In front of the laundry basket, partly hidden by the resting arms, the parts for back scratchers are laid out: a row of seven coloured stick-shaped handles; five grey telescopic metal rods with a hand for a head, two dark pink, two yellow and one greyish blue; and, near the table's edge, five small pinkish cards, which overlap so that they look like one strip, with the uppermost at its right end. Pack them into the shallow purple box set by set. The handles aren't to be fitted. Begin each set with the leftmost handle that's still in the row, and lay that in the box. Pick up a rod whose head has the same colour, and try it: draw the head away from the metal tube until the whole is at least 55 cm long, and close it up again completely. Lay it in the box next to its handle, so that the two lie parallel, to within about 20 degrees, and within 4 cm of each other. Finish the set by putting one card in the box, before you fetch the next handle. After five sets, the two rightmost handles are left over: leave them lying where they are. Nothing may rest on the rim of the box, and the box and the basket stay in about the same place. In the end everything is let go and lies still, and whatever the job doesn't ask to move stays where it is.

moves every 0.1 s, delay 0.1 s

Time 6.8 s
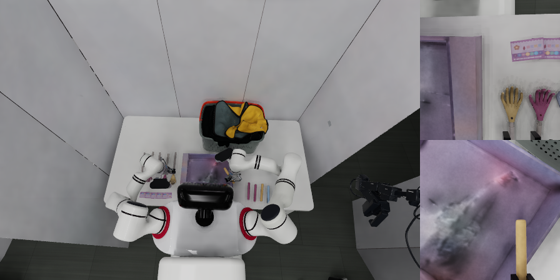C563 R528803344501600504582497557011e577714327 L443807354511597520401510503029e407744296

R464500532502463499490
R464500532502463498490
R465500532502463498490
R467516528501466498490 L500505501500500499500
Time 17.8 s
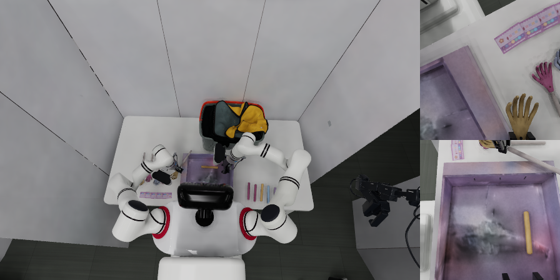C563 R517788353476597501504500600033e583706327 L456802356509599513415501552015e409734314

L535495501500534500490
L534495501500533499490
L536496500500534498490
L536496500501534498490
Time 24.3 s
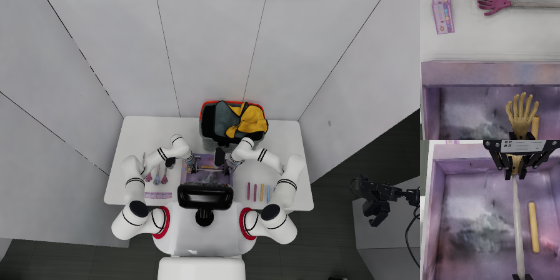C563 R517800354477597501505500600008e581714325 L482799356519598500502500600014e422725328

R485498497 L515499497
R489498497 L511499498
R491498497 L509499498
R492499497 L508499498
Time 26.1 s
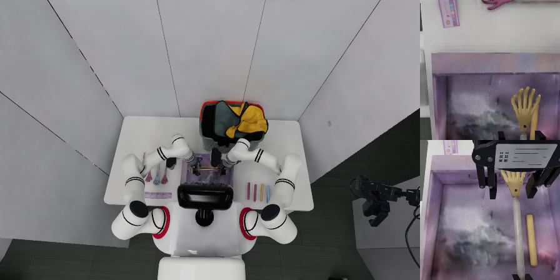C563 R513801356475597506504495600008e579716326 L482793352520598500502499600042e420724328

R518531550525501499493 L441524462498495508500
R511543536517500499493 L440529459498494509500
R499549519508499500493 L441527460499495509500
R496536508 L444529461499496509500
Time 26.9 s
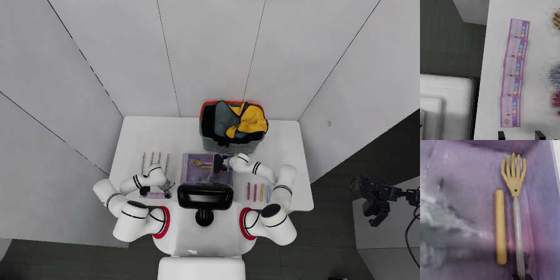C563 R517821374477592532504468595008e578728318 L442813327501600501491499600042e395731303

R502502500 L496505496
R502501499 L497501498
L497501498
L497501498
L497501498
L497501498
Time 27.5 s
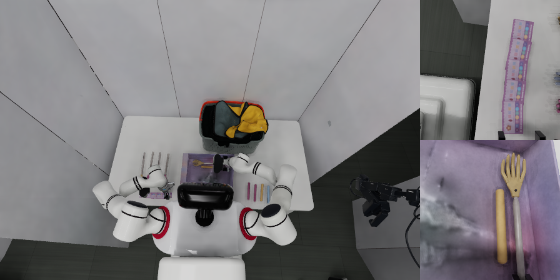C563 R517822374477592532504468595008e578728318 L441815327500600501490499600042e395732301

L498501498
hold
hold
hold
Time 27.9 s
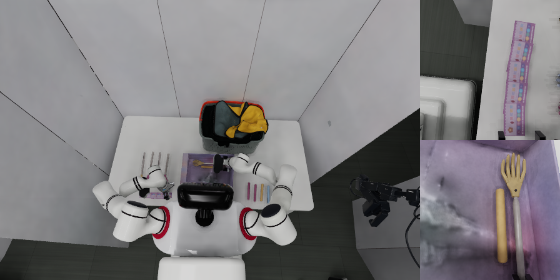C563 R518822374478592532504468595008e578728318 L441815326500600500490500600042e395732301

hold
R500500500500500500518 L500506500
R500500500500500500518 L500513500
R503489496500500500514 L502520500
R505478493 L502524500
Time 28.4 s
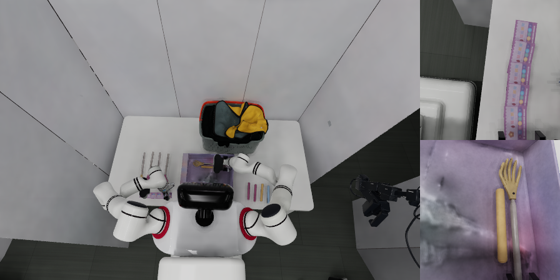C563 R518821373478592532504468595024e579728318 L440819326499600500491500600042e395733300

R511459489 L502517499
R516445483 L502508499
R516455487 L502503501
R514470492
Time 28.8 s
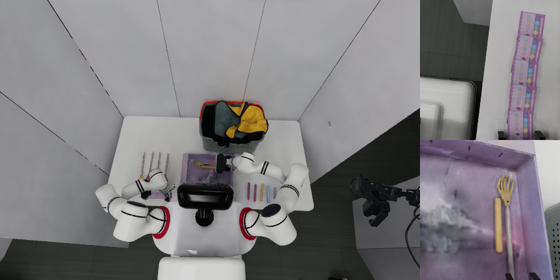C563 R520806368477592532504468595025e586722318 L440825326500600500490500600042e396735299

R507486496
R501495500
hold
hold
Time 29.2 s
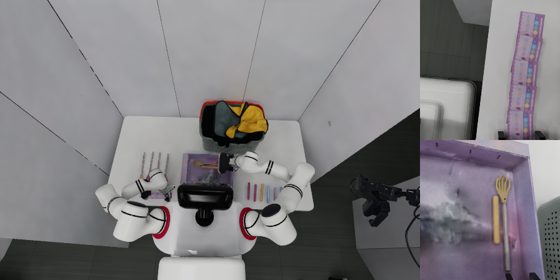C563 R523799366478592532504468595025e590718317 L440825326500600500491500600042e396735299

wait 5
R504502496497506501500 L501501500500500500480
R508503492495511502500 L501501500500500500480
R516506482491520503500 L501501501500500500487
R520508474488527504500 L501500501500500499490
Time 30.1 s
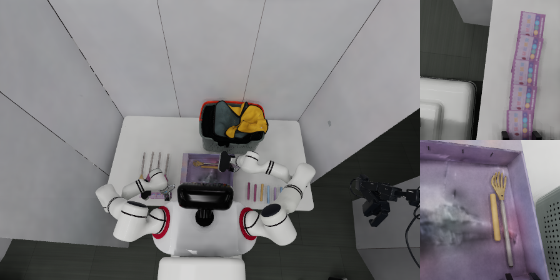C563 R526799364480593530517473595025e591719316 L441825326499600500491500600032e396735299

R524510469486531503500 L501490501500500499490
R525510468486534503500 L501481501500500500490
R525510468487535502500 L501461502
R526511467487535501500 L501446503
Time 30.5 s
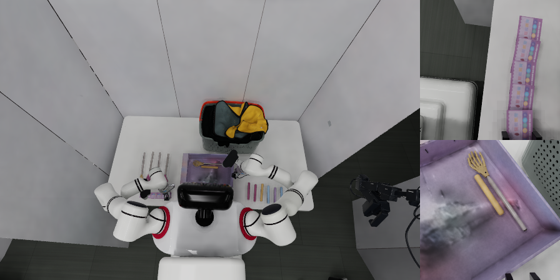C563 R535802351487597521562492578025e593724310 L441819325500600499491501600032e396733301

R526510468489535500500 L513446514502501500490
R525510468489535500500 L526452524503502500490
R525510468490535499500 L543472535504505499490
R526509468491536498500 L551491541504505499490
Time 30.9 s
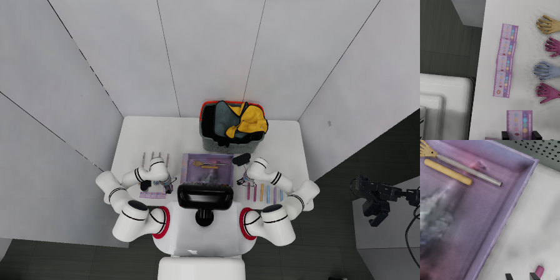C563 R544806340493599511591502542025e594729303 L445801330499600501490499600032e398728311

R523519471492532497500 L556498543505504499490
R521529474493529496500 L556498543505505500490
R512529483496518498500 L556498543505505500490
R503525492498506500500 L556498543505505499490
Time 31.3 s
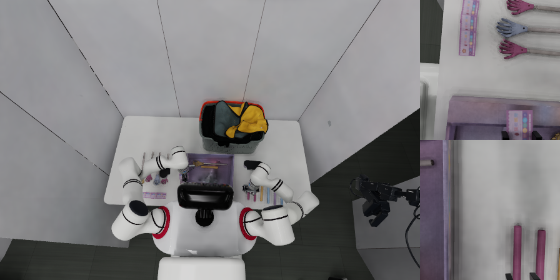C563 R554813328500600501600500493025e593736293 L466799346499600507496493600032e418726326

R499514498 L556499542505505499490
R500505498 L556499543505504500490
L549517537504503500490
L541534531504503499490
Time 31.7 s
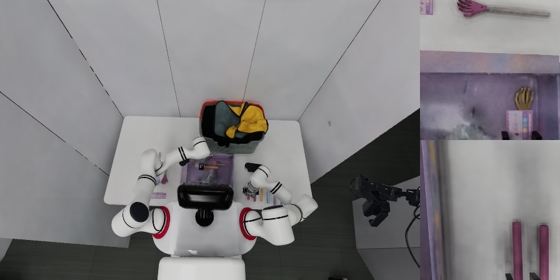C563 R555819326500600500599500487025e592738290 L490801365499599514502486599032e442721332

L523543516
L511542507
L504530501
L504516501
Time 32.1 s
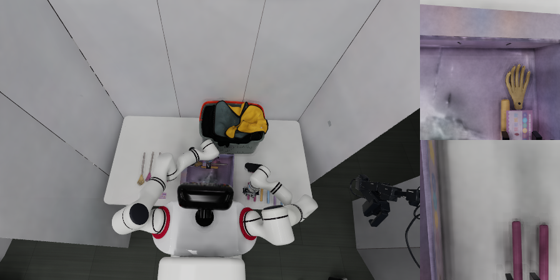C563 R555820326500600500599500487025e592738290 L498816372500599516504484599032e456722328

L504505501e505496501
L503501500e501495502
L503498501
L502498501
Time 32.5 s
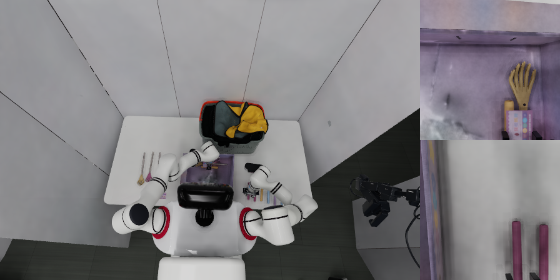C563 R555820326500600500599500487025e592738290 L498820371500599516504484599032e458722328

L502499501
hold
hold
hold
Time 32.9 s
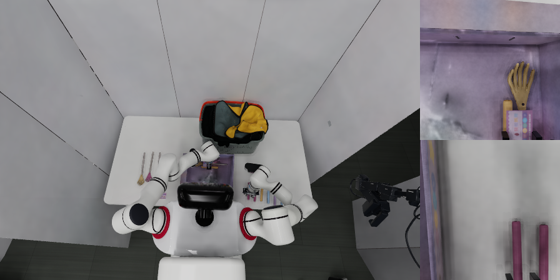C563 R555820326500600500599500487025e592738290 L498820372500599516504484599032e458721328

hold
R499504501 L501499500500500500514
R499508501 L501499499500500500510
R499510500 L500490498500500500506
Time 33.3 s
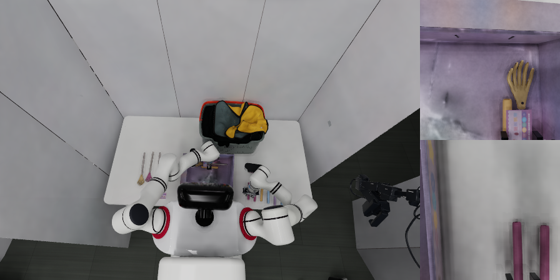C563 R555821326500600500599500487025e592738290 L499819372500599516504484599038e457721328

R500512500 L499481497
R500509500 L496463496
R500505500 L496450494
L496458496e485477514
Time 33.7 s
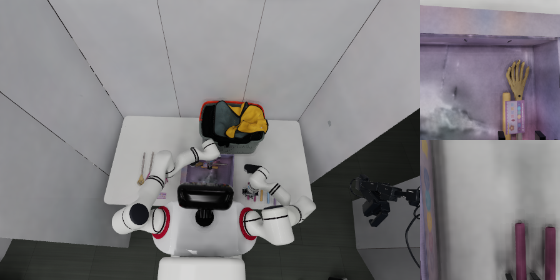C563 R555825326500600500599500487025e591739289 L499808369501599516504484599042e453718331

L497471498e491480510
L497486500
L498495501
hold
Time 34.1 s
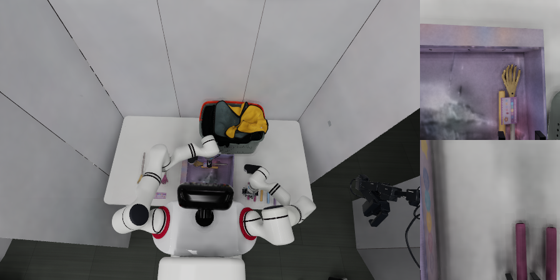C563 R555825326500600500599500487025e591739289 L499799368501599516504484599042e450713334

hold
hold
R500500500500500499475 L492500499500495499486
R500501500500500499475 L485500496500490498486
R499501500500499500487 L466503493500480497491
